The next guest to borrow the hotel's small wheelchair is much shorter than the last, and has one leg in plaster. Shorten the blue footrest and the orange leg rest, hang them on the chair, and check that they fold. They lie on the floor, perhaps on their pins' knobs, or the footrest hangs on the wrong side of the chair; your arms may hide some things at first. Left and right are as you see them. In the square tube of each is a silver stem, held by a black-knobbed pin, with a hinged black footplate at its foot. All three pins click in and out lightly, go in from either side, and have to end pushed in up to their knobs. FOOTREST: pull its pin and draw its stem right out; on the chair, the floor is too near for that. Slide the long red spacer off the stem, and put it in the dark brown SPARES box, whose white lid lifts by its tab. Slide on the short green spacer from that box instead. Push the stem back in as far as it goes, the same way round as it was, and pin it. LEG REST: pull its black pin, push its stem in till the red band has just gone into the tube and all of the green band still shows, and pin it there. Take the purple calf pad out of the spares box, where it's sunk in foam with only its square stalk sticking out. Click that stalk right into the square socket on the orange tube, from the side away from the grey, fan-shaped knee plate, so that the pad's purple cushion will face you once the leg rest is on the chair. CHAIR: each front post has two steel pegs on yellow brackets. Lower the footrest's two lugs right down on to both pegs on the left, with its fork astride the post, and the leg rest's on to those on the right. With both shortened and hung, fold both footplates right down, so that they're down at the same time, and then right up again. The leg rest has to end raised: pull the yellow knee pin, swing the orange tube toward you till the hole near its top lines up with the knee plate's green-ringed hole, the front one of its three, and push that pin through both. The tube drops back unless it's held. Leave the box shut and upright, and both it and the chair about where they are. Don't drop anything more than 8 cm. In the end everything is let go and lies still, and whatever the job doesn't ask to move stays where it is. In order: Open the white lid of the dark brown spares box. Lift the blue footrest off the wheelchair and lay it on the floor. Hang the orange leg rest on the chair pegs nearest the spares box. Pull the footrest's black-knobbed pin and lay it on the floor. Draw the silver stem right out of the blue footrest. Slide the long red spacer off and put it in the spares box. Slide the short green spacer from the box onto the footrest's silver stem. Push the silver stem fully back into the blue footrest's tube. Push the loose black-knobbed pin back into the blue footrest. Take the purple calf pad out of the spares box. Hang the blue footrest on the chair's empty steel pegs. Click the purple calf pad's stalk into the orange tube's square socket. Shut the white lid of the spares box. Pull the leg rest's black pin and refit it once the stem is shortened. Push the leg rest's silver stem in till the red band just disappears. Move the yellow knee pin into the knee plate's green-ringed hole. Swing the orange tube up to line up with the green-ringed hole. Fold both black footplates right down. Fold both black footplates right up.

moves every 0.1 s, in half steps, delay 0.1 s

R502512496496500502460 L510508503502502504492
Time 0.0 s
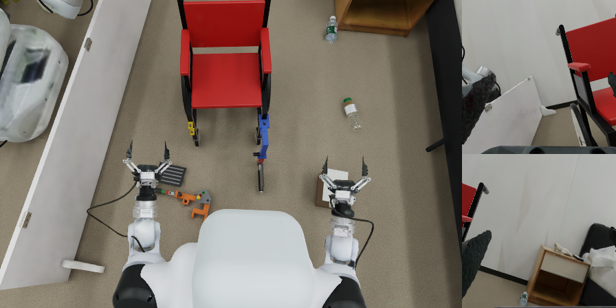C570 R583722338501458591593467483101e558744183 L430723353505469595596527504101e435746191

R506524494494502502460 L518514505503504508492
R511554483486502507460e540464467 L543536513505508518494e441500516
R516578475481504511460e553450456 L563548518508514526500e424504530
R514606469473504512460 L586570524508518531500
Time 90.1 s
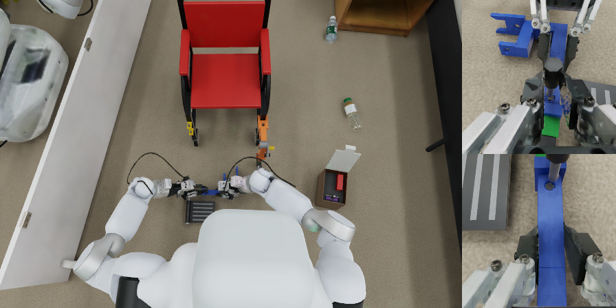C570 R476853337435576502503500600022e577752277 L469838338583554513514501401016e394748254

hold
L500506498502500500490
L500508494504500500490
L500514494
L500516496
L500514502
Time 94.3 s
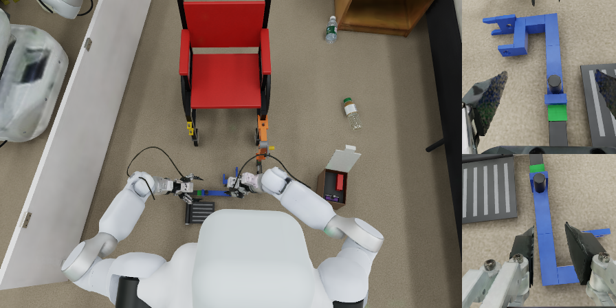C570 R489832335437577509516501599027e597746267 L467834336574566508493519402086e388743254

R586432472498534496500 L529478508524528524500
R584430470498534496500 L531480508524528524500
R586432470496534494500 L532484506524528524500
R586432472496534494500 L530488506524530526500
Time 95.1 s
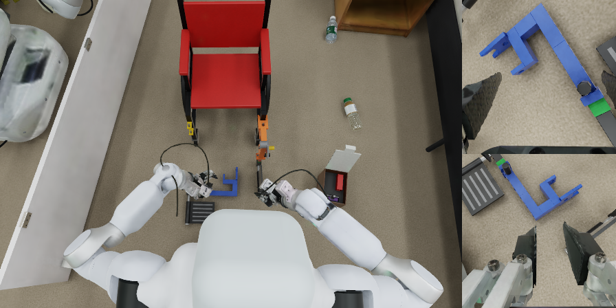C570 R522803327449579535561504579025e621729236 L476831338546588509444537426092e389742262

R623508483493542492500 L536510503528534530500e532520522
R625518483493544492500 L538514503526534530500
R633526484493546490500e534420466 L536516503526534530500
R631526483491544493500e535412483 L536514505528534532500
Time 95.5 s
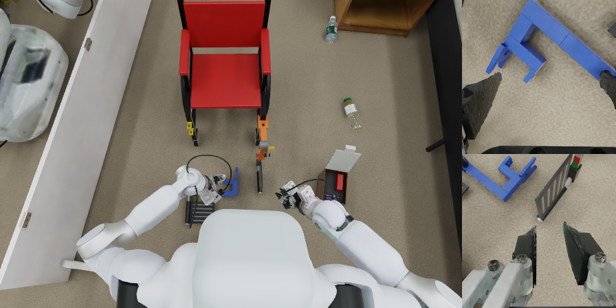C570 R544802325463581546582505557025e627716224 L482834340528594519421534449092e395745267

R635526482491542491500 L534516506528536532500
R635526482493544490500 L538518503526536530500
R637526480493544490500 L530520506526534532500
R635526480491544493500e516436501 L530520504528534532500
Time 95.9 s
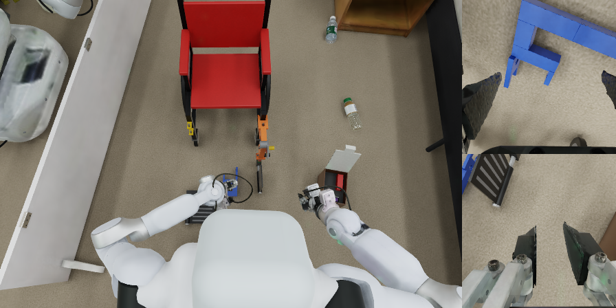C570 R568804324480583552596505528025e632701221 L489838341513593534405521477092e402749273

R637524482491544493500e515442507 L528518502524530530500
R637522482491542491500 L524518502520526527500
R631528483491540491500 L517512507515518519500
R625534483493540490500 L506510504509512511500
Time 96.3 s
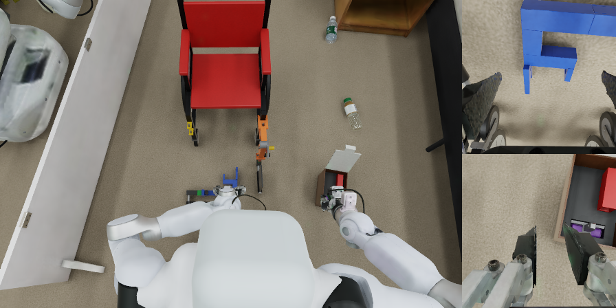C570 R592807322498585552600504497025e635692221 L494841342503588547400504499092e410751276

R585558486495526492500 L500504502504506506500
R547580487496512496500
R521572488496504498500 L502500504
R519550491 L502498504
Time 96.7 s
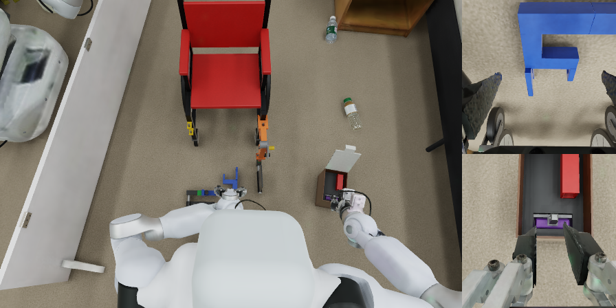C570 R604817321507586551598503482025e632699218 L495842342502587550400500503092e411752277

R514528493
R513516489
R513510491
R513510489
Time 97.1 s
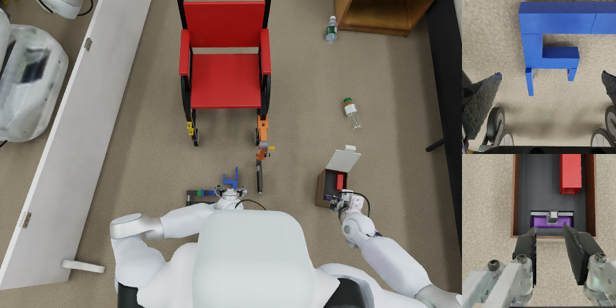C570 R604820322508586551598503481025e631704217 L495842342502587550400500503092e411752277

R513510489
R513510489
R513510489
R513510489
R509508491
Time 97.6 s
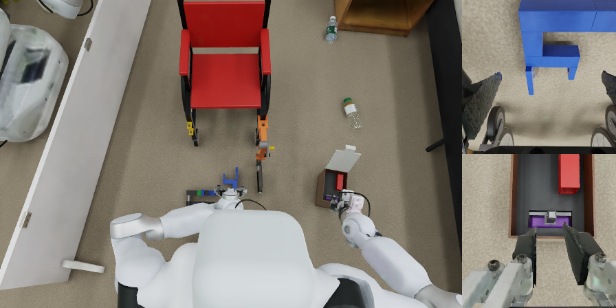C570 R605821321508586550598502481025e631704217 L495841342502587550400500503092e411752277

R506504494
R504502496
R504502496
hold
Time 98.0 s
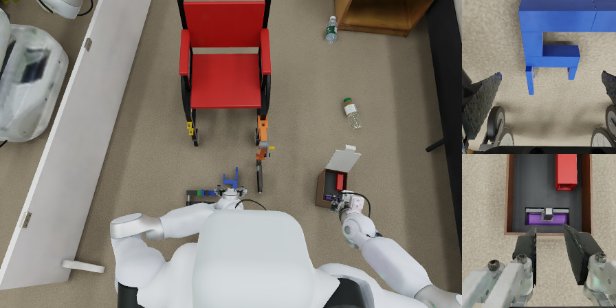C570 R606821321509586550598501481025e630704217 L495841342502587550400500503092e411752277

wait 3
R502508506 L498506502
R503516510 L498512506
R504536524 L497526514502498502500
R508554531498502498500 L497536520506498504500
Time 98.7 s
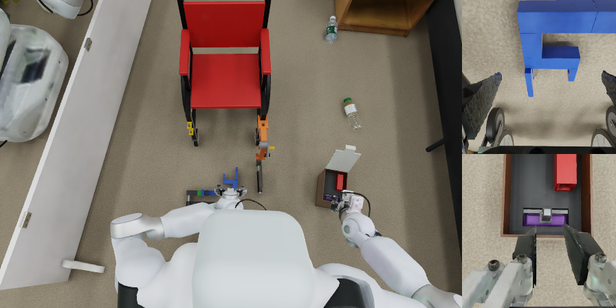C570 R606824322509586550598500482025e629707217 L495843343501586550400500503092e412752278

R508552531 L494548525506498504500
R506540528 L490556527504498504500
R503522516500500500476 L490550527
R500508506500500500476 L492542523
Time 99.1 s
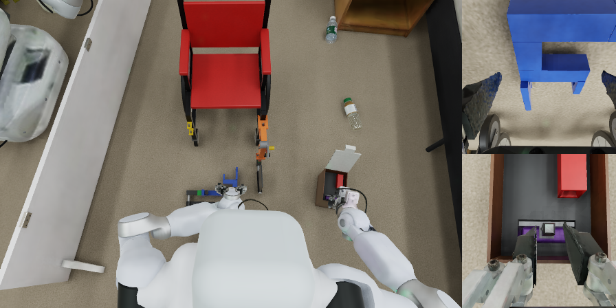C570 R608832327510587549598499481020e625718219 L495852348500585553400498502092e417754278

R498502502500500500485 L493522515502500502460
R500500500500500500490 L494508504500500502460
R500500500500500500490 L500502500500500500460
R500500500500500500490 L500500500500498500460
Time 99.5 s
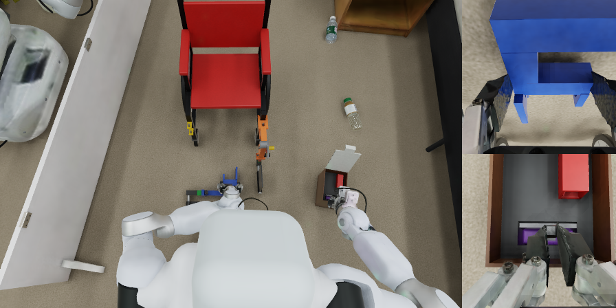C570 R607833327510587549598500481011e625719219 L494856350499584554400497502068e419754279

L500500500500498500460
L500500500500500500460
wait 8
R500480500 L500480500
R500460500 L500460500
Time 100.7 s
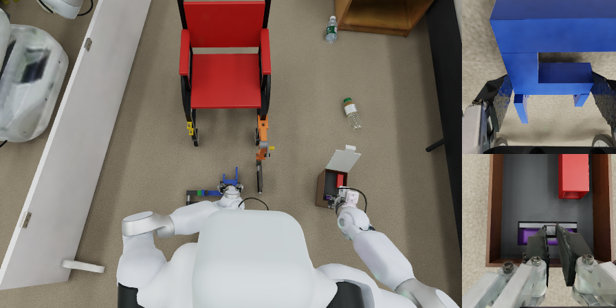C570 R607832327510587549598500481011e625718219 L494855350498584554400497502068e419754279

R500438502 L500446504500500496490
R500426502 L503440508502500494490
R498420504 L485424513502498476490
R498420504 L473410516501500456490
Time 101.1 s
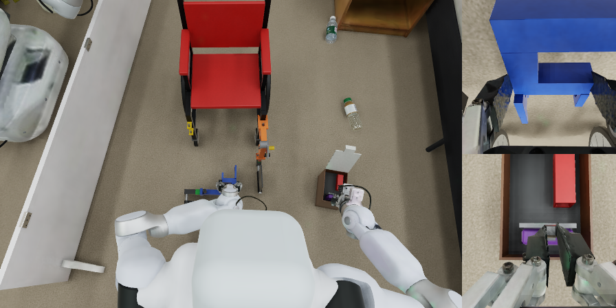C570 R608821327510587548598500480011e629709219 L493846350502585553400501502068e411751278

R498418504 L453398521500500448490
R498418504e530400528 L459394521500500446490
R494420504e529384542 L465392519500500444490
R488422501502498502490 L459396521500498444490e410424442
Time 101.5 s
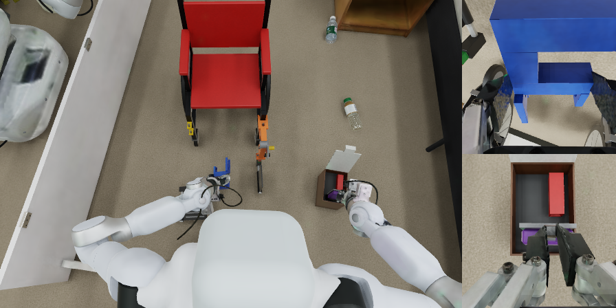C570 R608805327510587548598500480011e634694221 L485828353533579552407537502068e388737271

R444432500503498518490 L453400521502498446490e426428445
R408438499506498534490 L455406519500498446490
R388436506509500543490 L451416520500500446490
R388438508509500543490e485518457 L450422524500500446490
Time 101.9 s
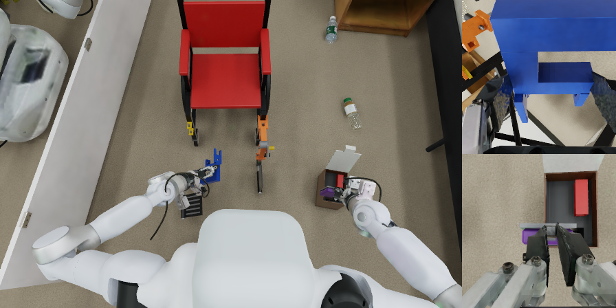C570 R595792327496586550597516481011e634689216 L477808356562560551430571502068e373723261

R386438508511500543490e490508473 L444434524498498448490
R386440504509500541490 L444438524498496448490
R388446504507500542490 L444438524500496448490
R386448510509500543490 L442438524500498448490
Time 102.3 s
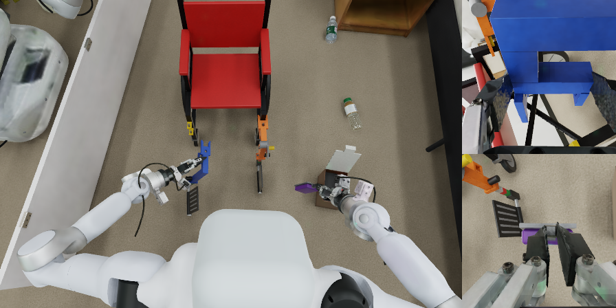C570 R572781328471578555587545482011e632692211 L468793359580532551463593501068e369717258

R387464514509500543490 L444442528498498450490
R387476516509498541490 L448444532498496450490
R389488518507498542490 L465462549500496470490e523536516
R393494522507498542490 L480482564501498488490
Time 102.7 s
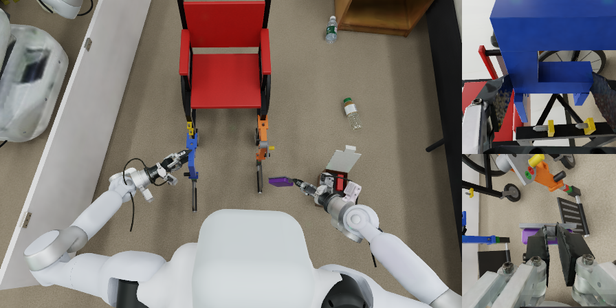C570 R549774331449561560569571486011e632695215 L459782363586504550496600499068e372721259

R393496524507498542490 L489486565504498496490
R388492528507500544490 L492488561
R388488528507502544490 L495492542
R390488528507500544490 L498490530
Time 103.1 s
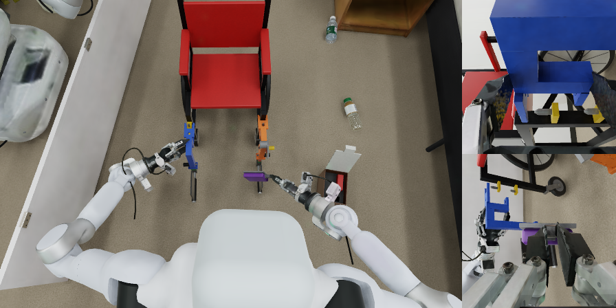C570 R528773335433541562545589490011e626714217 L457781373586501551499600499068e376726264

R402492525507500540490 L499492514e497488520
R414494524506500534490 L501492508e495484518
R439496516504500524490 L500492504
R461496511503500516490 L498492506
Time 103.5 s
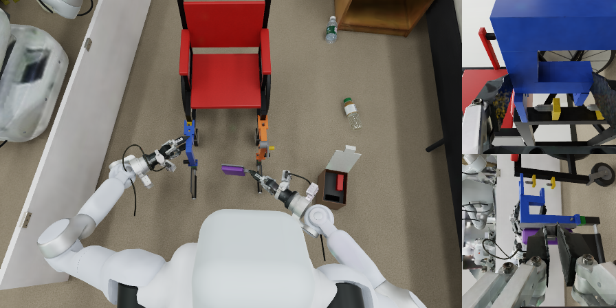C570 R510772339425521563522597494011e613734218 L457781375586501551499600499068e376725267

R484496507503500508490 L498490506
R492496503 L500490506
R498494502 L500490504
R496492502 L500490504
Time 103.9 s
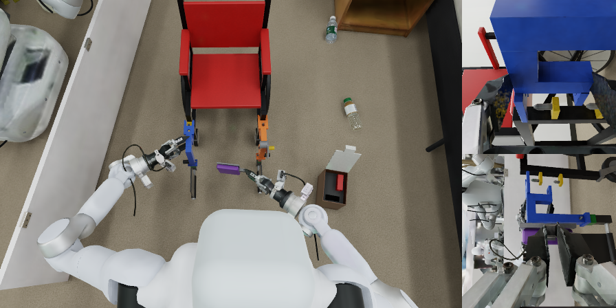C570 R506772340424517563517598495011e610738218 L456781375586501551499600499068e376725267

R496492502 L502490504
R498492502 L502490504
R498494502 L500490504
R496494502 L500490504
R496494502 L500490504
R498492502 L500490504
R498494502 L500490504
R498494502 L500492504
R498494502 L500494504
R498492502 L500496502
R498492502
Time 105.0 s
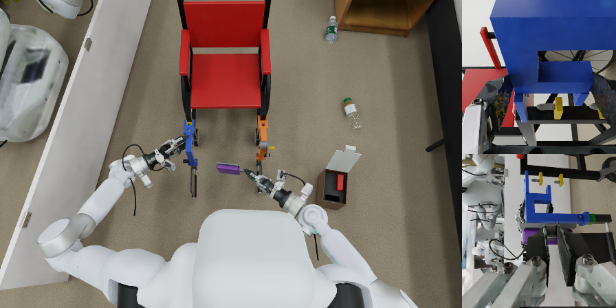C570 R506772340424517563517598495011e610738218 L456781376586501551499600500068e376725268

R498494502
R498494502
R498494502
R498494502 L495498508502502498490
R498494502 L491498515
R498496500 L492504527
L496506528
L500506530e513500535
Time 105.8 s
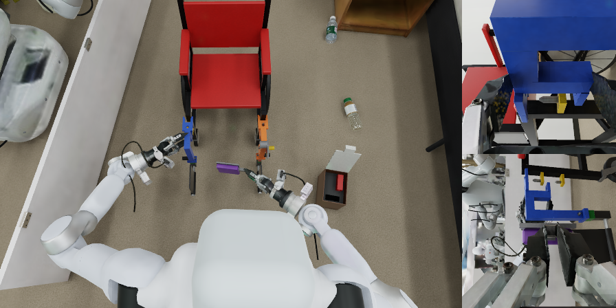C570 R506772340424516563517598495011e609738218 L455780379586499550500600501068e378726270

L498506530e513496537
L497510520
L499512508
L500512500
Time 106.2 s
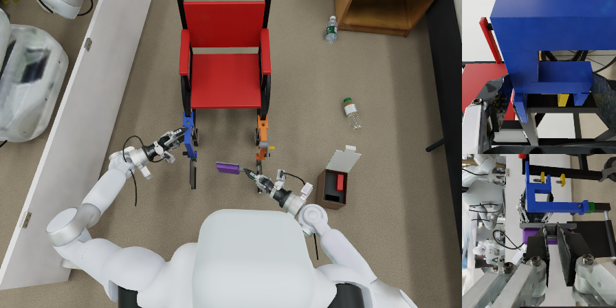C570 R506772340424516563517599495011e609738218 L455781384586499551501600501068e380726275

L500506500
hold
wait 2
L502502502
L502510502
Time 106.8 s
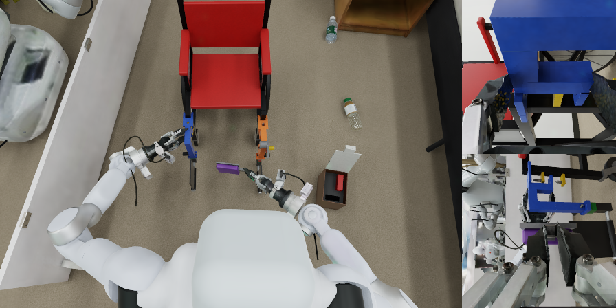C570 R506771340424516563517599495011e609738218 L455782384586499550500600501068e380727276

L502518500
L502524498e505496516
L500524500e505494518
L500524500
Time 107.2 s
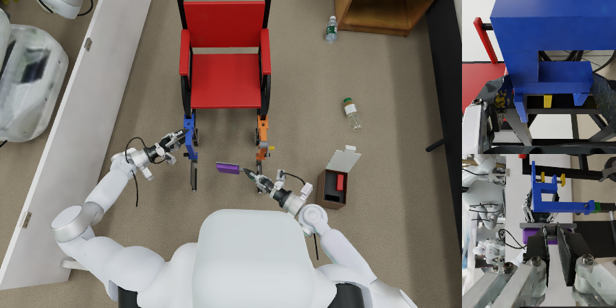C570 R506772340424516563517599495011e609738218 L456785384586499550501600501068e382728278

L500524500
L500528500
L502536500
L502534498496500506490
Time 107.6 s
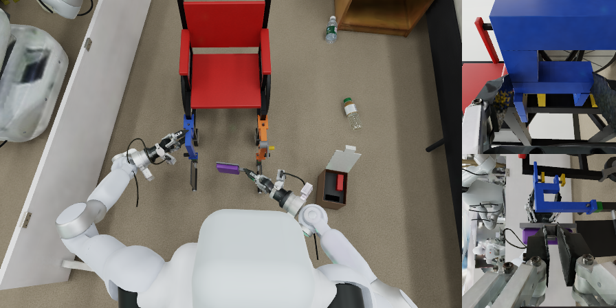C570 R506772340424516563517599495011e609738218 L455786384586496550503600502068e383728280

L500532498497498508490e500496506
L500532498497500508490
L502532496497500508490
L500532498495500508490
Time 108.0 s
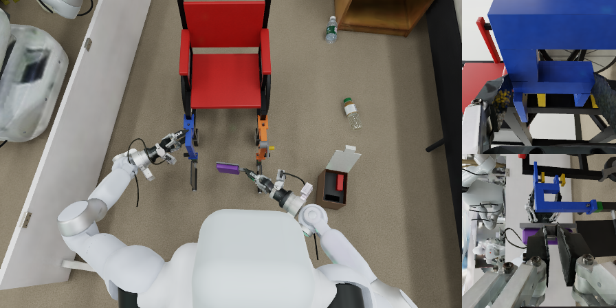C570 R506772340424516563517599495011e609738218 L456786385586495550504600503068e384728281

L500532498495498508490
L500532496497498508490
L500532496497500508490
L500532496497500508490
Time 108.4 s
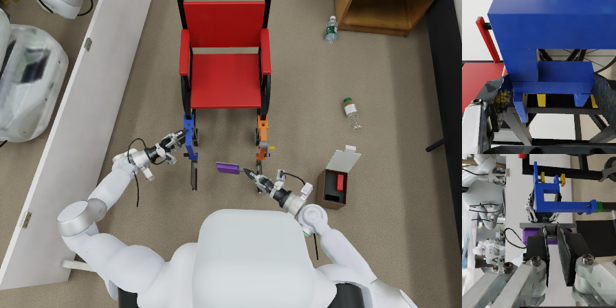C570 R506772340424516563517599495011e609738218 L456786385586496550504600503068e384728281

L500532498497500508490
L500532498496498506490
L500532498496498506490
L500532496497498508490
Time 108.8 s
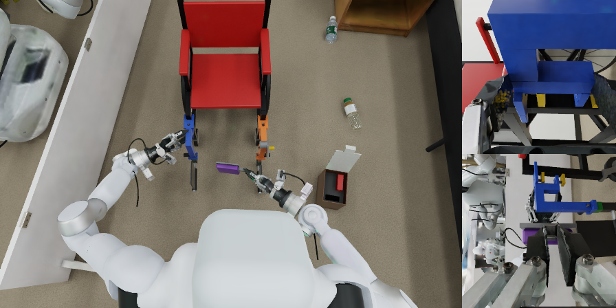C570 R506772340424516563517599495011e609738218 L456786385586495550504600503068e384728281

L500532496495500508490
L500532496495500508490
L500532496497500508490
L500532496497500508490
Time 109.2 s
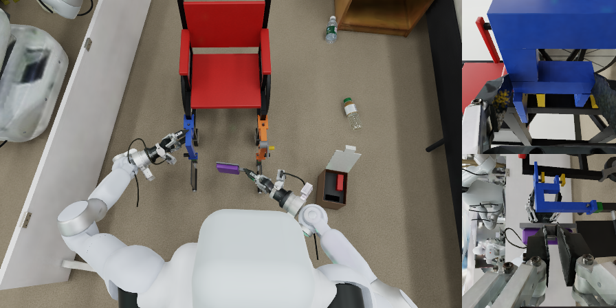C570 R506772340424516563517599495011e609738218 L456786385586495550504600503068e384728281

L500530498497500508490
L500530498496498506490
L500522496493498509490
L500512496491500511490
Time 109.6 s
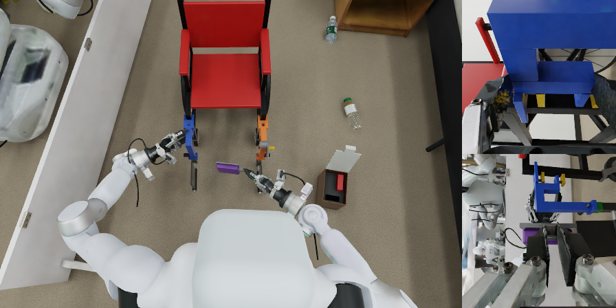C570 R506772340424516563517599495011e609738218 L456786385586496550503600503068e384728281

L500502496491500511490
L500478496494500502490
L502484496
L500496496e497488510
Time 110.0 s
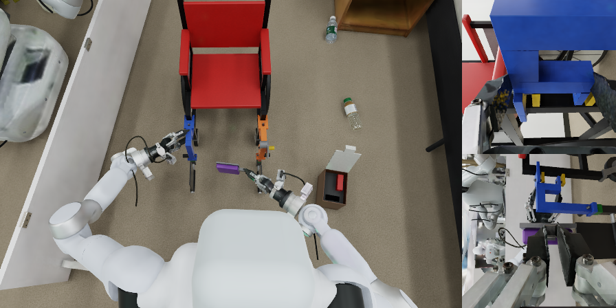C570 R506772340424516563517599495011e609738218 L455787385586504551498600497069e380725279

L500510498e501492516
L500512498
L500516498
L500518498
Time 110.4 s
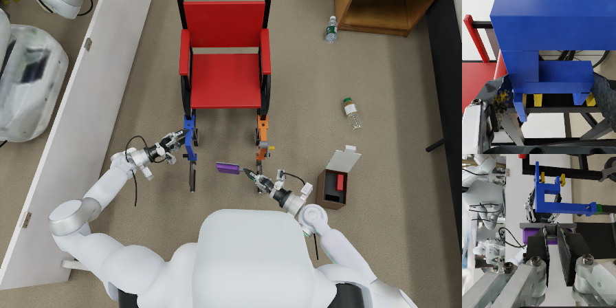C570 R506772340424516563517599495011e609738218 L455787385586503551498600497068e380723281

L500518498
L500516498
L500512496e503496510
L500508496e501494508
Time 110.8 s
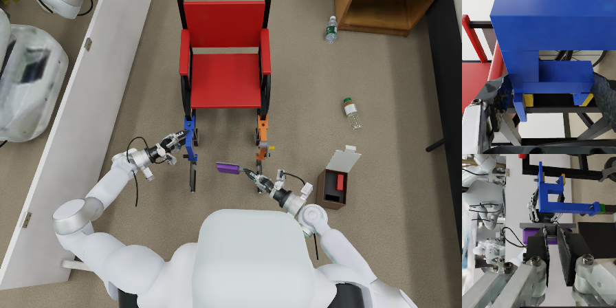C570 R506772340424516563517599495011e609738218 L456789385586503551499600497068e382725282

L500508496
L500508496
L500508496
L500508496
L500506496
L500506496
L500506498
L500506498
L500506498
L500506498
L500506498
L500506498
L500506498
L500506498
L500504498
L500504498
L500504498
L500504498500500502521
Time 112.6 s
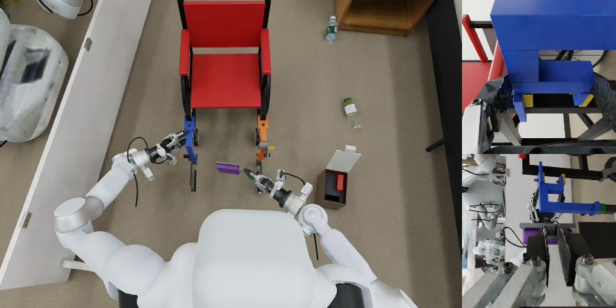C570 R506772340424516563517599495011e609738218 L456789385586503551499600497068e382724283

L500504498500500502521
L500504498500500502518
L498492502502500498506
L498490504
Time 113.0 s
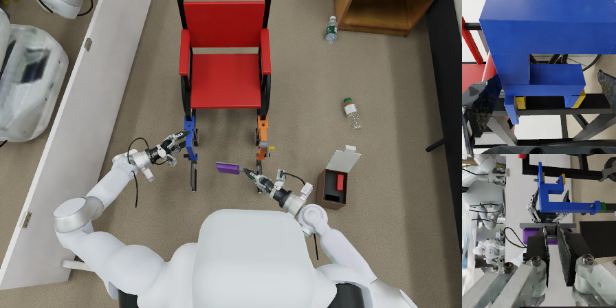C570 R506772340424516563517599495011e609738218 L456791384586505550497600496087e382724282

L498490504
L502488504
L502488504
L500488504
L477486490
L454486475
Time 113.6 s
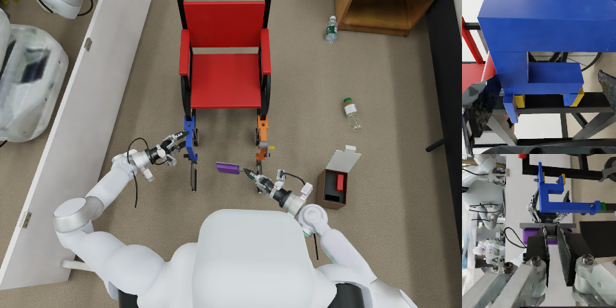C570 R506772340424516563517599495011e609738218 L455791383586504550497600496087e381724282

L441488464
L449484462
L476466440500498494500
L496452420501494490500
